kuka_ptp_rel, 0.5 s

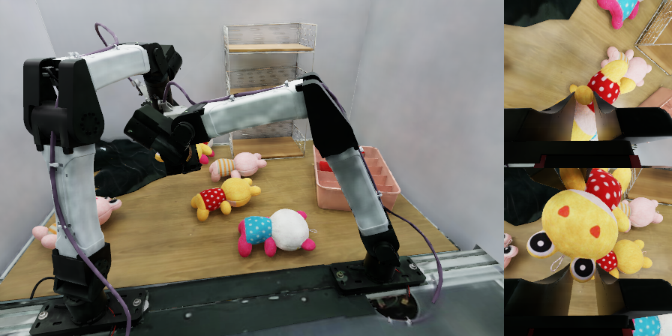R joints 72 119 103 -38 56 44, 276 122 176, 88 5 -46, 10 -99 8, 31. L joints -23 106 107 -65 -14 -54, 401 154 215, 49 4 -87, 51 -82 25, 27. Camera -367 36 533, 86 -13 -50, -15 -99 0

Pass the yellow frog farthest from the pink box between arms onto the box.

R: PTP_REL {A1 -0.10, A2 -0.07, A3 0.37, A4 -0.19, A5 -0.04, A6 -0.05}
R: GRIP(0.0)
L: PTP_REL {A1 -0.07, A2 -0.04, A3 -0.23, A4 -0.02, A5 -0.16, A6 0.33}
L: GRIP(81.5)
